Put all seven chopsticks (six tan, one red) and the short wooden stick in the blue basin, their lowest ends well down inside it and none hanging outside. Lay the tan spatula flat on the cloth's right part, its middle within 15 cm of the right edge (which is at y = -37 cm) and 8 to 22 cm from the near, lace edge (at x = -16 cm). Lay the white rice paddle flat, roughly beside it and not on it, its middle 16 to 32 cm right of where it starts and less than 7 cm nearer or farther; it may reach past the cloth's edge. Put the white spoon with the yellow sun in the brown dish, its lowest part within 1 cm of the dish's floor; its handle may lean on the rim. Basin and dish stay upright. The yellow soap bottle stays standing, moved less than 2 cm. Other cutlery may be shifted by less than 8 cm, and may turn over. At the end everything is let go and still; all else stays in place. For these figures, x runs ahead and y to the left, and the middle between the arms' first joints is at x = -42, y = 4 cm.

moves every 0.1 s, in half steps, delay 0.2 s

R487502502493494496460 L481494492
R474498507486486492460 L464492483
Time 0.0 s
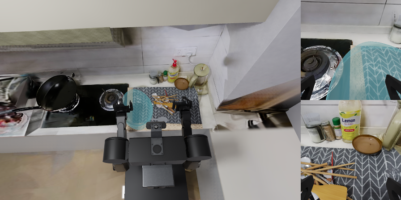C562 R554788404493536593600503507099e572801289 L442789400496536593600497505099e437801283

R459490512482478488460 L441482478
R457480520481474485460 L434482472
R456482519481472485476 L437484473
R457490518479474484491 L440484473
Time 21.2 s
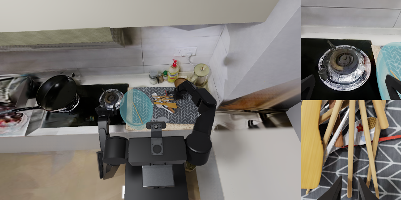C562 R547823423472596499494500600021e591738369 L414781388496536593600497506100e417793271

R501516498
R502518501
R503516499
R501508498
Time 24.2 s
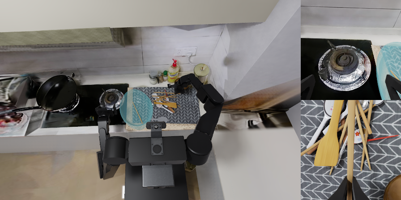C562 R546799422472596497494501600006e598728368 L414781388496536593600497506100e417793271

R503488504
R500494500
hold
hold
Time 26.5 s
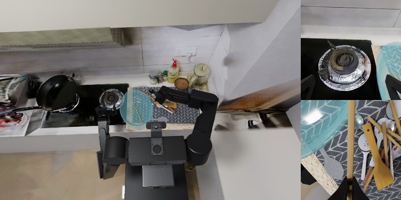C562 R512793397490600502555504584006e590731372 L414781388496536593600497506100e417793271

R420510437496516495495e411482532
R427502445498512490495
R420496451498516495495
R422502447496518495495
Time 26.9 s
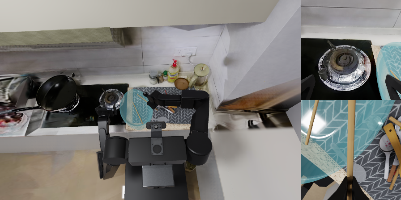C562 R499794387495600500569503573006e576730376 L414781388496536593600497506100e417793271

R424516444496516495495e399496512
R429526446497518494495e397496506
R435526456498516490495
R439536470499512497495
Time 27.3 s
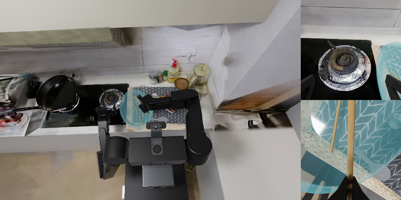C562 R487794378498600497580503560006e559731379 L414781388496536593600497506100e417793271

R451560474499508497495
R465576468496508495495e448542483
R473556474496504495495e456524488
R481540490
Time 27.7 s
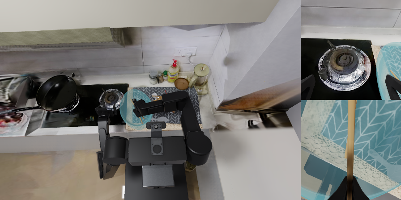C562 R477801372500600498584501554006e546734378 L414781388496536593600497506100e417793271

R486544497
R490550493
R490544488
R489534492
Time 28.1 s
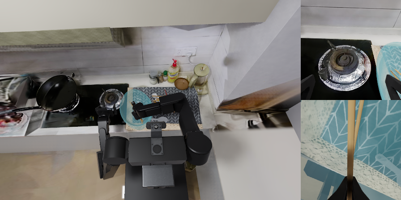C562 R475808371502600498585500553006e542738377 L414781388496536593600497506100e417793271

R489528492
R490528490
R490528490
R490528490
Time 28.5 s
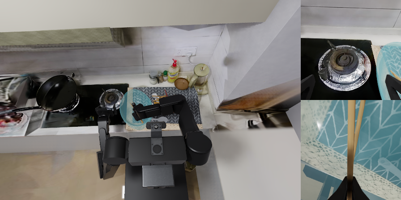C562 R475812371502600497585500553006e542741375 L414781388496536593600497506100e417793271

R490528490
R490522490
R490518490500500500515
R488512489500500500515
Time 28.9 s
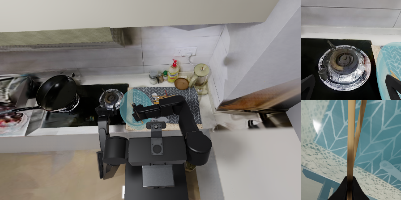C562 R475815371502600497585500553006e542743375 L414781388496536593600497506100e417793271

R489512487497500501512
R489512487
R490512488
R491508491
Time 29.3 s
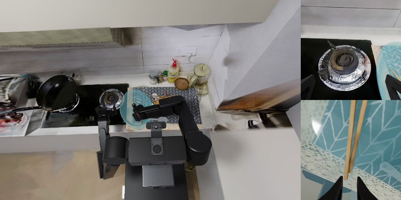C562 R475816371502600498585500553019e542743375 L414781388496536593600497506100e417793271

R493502496
hold
hold
hold
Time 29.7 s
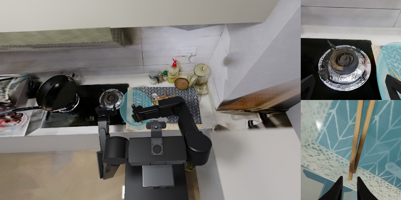C562 R474817369502600497585500553019e541744374 L414781388496536593600497506100e417793271

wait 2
R500470500502492501500
R500440500504484502500
R510402510506476506500
R523380521507470508500
R554410531505476507540
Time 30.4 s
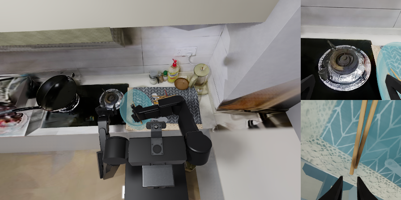C562 R473811369501600497581501558019e542741375 L414781388496536593600497506100e417793271

R572444538506482506540
R580466533504484502533
R577476534503482504513e586450505
R577484539505482503505e583450501
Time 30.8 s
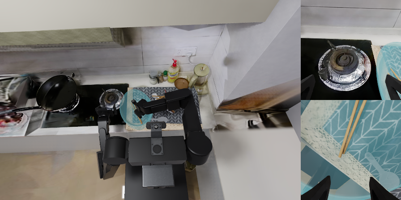C562 R481798374497600499570503571057e553728379 L414781388496536593600497506100e417793271

R587492542506486501500
R559494525504492500500
R558492524504492500500
R558488527505482503500
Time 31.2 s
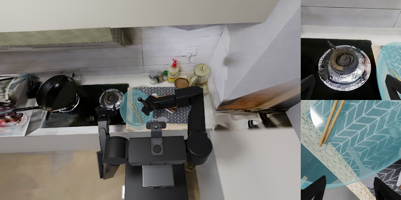C562 R494797380494600500562503579065e568723379 L414781388496536593600497506100e417793271

R581490539505484503500
R570492535504496500500
R560492532504494500500
R558492531505484503500
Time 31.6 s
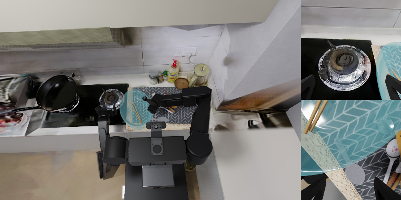C562 R504797384492600501552504585065e579720377 L414781388496536593600497506100e417793271

R583492549506490501500
R574494548
R565492544505498498500
R562490537505486503500
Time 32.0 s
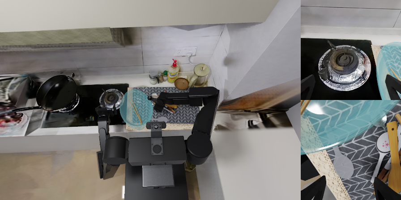C562 R514798388489599501543504590065e588718374 L414781388496536593600497506100e417793271

R585492550506490501500e564486468
R574492548505500498500e553492474
R563492543504500502500
R559496534503488504500
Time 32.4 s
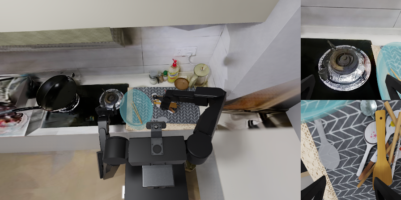C562 R524798394488599502533502595065e596715371 L414781388496536593600497506100e417793271

R581498543505490503500
R572496543
R569500541505500498500
R563504538505490503500
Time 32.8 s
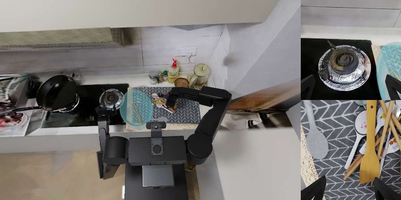C562 R534799399484599501523502597065e602715368 L414781388496536593600497506100e417793271

R578510546504492500500
R571528540
R545538526504508497500e509526491
R521540507e505532496
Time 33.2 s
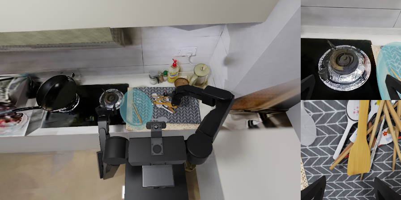C562 R543802404482598502514501599065e605715366 L414781388496536593600497506100e417793271

R509540496
R512518504
R505510507
R501514503
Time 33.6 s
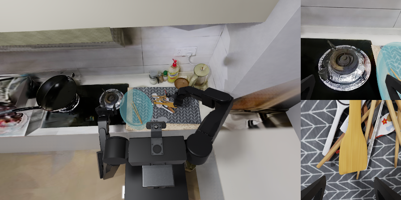C562 R547810406483599503516500599065e605720365 L414781388496536593600497506100e417793271

R500518500
R500516500
R502510501
R500510500
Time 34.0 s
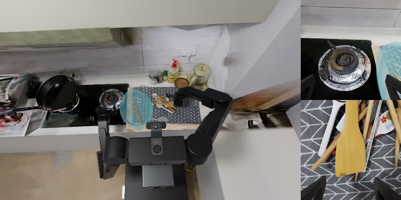C562 R548812406483598503517500599065e605721365 L414781388496536593600497506100e417793271

R500512500
R500516500
R501510498
R503504499
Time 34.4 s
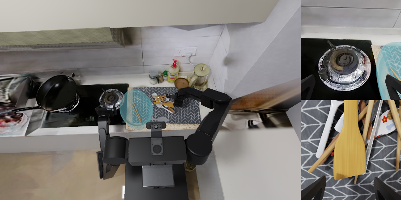C562 R547814407483598504517499599065e604722366 L414781388496536593600497506099e417793271

hold
hold
R501510498500500500507
R501518498500500500507
R502520496
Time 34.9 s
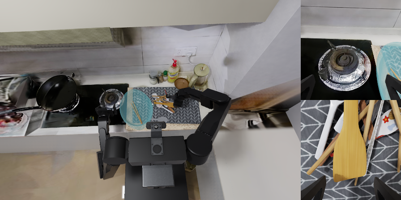C562 R547815407482598504517499599066e604723366 L414781388496536593600497506099e417793271

R502518496
R503514499
R503514499
R501516498
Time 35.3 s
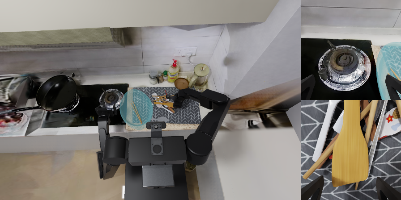C562 R547818407482598504516499599071e603724366 L414781388496536593600497506099e417793271

R501516498
R499514497
R501508498
R501504498
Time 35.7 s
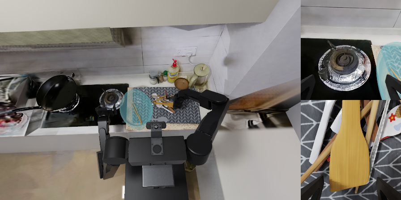C562 R547821407482598503516499599071e602726366 L414781388496536593600497506099e417793271

hold
hold
R501506498
R501510498
R501510498498500499460
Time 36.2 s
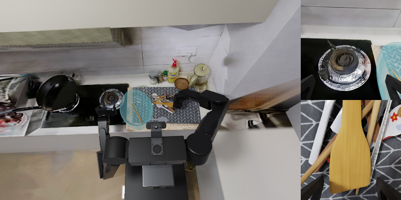C562 R547821407482598503516500599071e602726366 L414781388496536593600497506099e417793271

R501506498498500499460
R502502501500500500460
R501500498500500500460
R501500498500500500460
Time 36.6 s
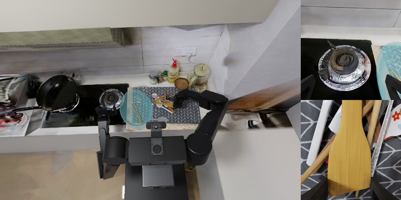C562 R547823407483598503517500599053e601727367 L414781388496536593600497506099e417793271

R501500498500500500460
R501484498
R501466498
R500438500
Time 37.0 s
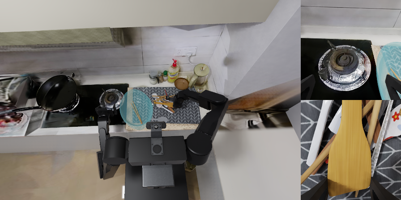C562 R547823407483598503516500599053e601726367 L414781388496536593600497506099e417793271

R499412506
R502414513
R498428512505500503490
R495456504
